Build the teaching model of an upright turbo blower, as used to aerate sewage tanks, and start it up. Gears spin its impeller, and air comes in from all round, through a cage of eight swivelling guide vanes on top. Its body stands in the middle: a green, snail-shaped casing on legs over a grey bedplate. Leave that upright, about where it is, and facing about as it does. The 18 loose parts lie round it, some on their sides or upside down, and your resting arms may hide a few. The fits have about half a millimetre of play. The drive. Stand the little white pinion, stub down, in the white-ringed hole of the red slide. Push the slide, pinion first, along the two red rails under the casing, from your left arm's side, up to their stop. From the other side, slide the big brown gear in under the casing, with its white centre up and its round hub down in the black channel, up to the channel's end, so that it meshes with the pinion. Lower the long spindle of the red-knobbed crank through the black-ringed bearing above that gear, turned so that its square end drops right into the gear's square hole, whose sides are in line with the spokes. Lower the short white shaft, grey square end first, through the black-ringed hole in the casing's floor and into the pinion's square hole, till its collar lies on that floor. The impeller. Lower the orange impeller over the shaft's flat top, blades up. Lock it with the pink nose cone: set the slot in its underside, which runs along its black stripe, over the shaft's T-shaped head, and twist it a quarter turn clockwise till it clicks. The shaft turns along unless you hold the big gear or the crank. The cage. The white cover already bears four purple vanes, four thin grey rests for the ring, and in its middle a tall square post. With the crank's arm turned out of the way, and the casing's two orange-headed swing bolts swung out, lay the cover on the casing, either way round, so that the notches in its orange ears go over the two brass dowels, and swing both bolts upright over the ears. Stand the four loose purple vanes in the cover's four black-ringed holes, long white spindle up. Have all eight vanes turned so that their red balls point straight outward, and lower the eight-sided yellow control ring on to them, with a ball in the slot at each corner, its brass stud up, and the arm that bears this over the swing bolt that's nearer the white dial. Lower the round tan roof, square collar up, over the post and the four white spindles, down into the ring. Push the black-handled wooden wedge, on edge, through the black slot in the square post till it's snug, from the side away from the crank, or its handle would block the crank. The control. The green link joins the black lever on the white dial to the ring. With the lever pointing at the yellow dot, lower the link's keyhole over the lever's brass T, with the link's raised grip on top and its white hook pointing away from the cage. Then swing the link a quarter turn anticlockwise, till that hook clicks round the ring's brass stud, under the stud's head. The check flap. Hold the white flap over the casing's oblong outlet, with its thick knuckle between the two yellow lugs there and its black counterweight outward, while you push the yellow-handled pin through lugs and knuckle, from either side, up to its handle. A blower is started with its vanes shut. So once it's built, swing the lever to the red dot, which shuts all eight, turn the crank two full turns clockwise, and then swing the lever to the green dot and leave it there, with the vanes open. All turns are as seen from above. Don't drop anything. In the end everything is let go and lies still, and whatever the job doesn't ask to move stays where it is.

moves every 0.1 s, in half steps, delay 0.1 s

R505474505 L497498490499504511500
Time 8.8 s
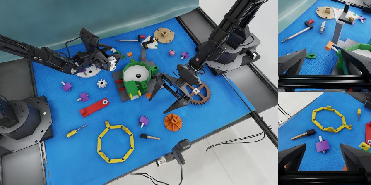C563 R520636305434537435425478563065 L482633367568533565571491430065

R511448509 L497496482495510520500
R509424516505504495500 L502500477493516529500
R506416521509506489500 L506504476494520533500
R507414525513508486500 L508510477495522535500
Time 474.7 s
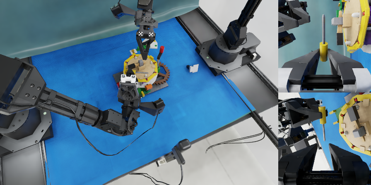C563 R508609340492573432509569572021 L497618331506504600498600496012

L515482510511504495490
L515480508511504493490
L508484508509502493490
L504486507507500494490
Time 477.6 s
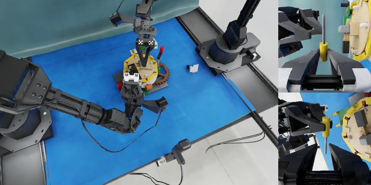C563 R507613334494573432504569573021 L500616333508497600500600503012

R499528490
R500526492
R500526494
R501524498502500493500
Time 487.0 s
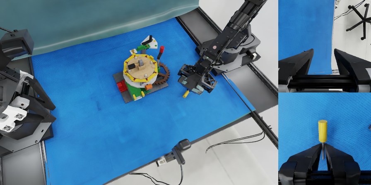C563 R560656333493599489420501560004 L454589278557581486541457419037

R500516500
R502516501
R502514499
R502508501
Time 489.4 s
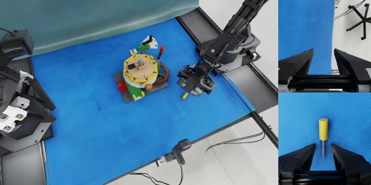C563 R560658334494599491420501560028 L454589278557581486541457419037

R490436540500478500500
R487448558502470499500
R487460566502468499500
R491472567501466498500
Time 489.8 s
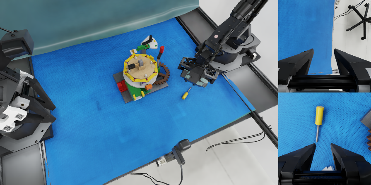C563 R559649340496600491412500547028 L454589278557581486541457419037

R500482568501466496500
R508490568501468496500
R512494565499468496500
R515498562499466496500
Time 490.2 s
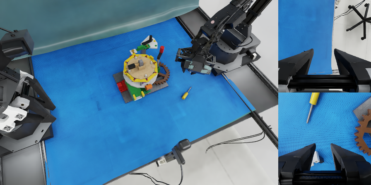C563 R558645349498600491403500525028 L454589278557581486541457419037

R518500559496466495500
R522502556496466495500
R526506555496466495500
R528510548495466495500
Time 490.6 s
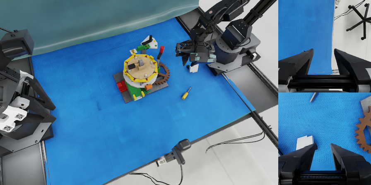C563 R559644358501599490400501501028 L454589278557581486541457419037

R526512541493470498500
R525512530495480497500
R522516521497486497500
R521520515497488497500
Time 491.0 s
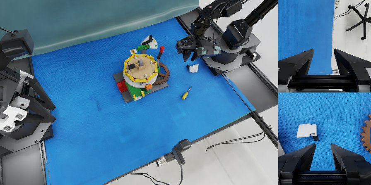C563 R562645364502599487402500483028 L454589278557581486541457419037

R520520513497492497500
R518520512497492497500
R520520511496492495500
R520522511496492495500
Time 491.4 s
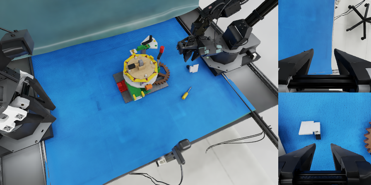C563 R563647366502599486403499475028 L454589278557581486541457419037

R519520509498494494500
R516516506
R516512504
R516510504
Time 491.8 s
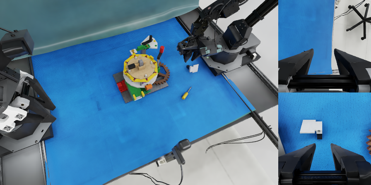C563 R564648367503599486404498471028 L454589278557581486541457419037

R513508503
R514508505
R511506503
R509504502
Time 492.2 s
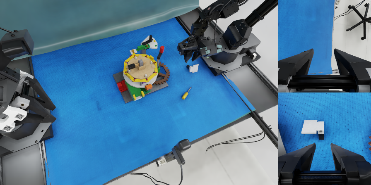C563 R565649367504599486404500472028 L454589278557581486541457419037

R504502499
hold
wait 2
R501524496
R502546493
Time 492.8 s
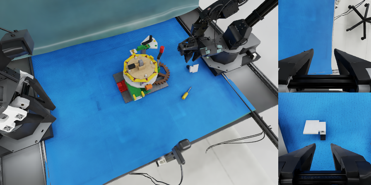C563 R565650367505599485404501472028 L454589278557581486541457419037

R502538493
R502534493
R502536493
R500528494
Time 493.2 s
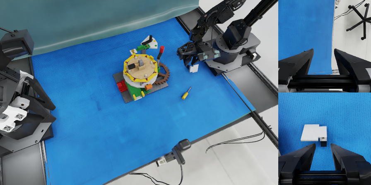C563 R566657366505599485404501472028 L454589278557581486541457419037

R501516496
R501510498
R501506498
hold
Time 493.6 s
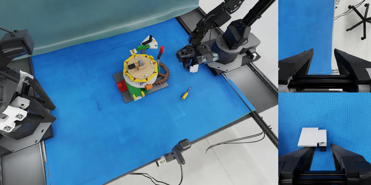C563 R566660366505599485404501473028 L454589278557581486541457419037

hold
hold
hold
hold
R500500500502500499471
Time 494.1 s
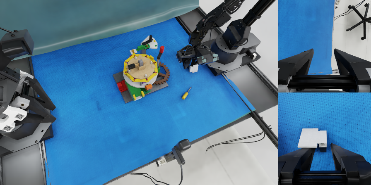C563 R566660365505599485404501472028 L454589278557581486541457419038

R500500500502500499471
R500500500502500499484
R498500501500500500489
R498500501500500500489
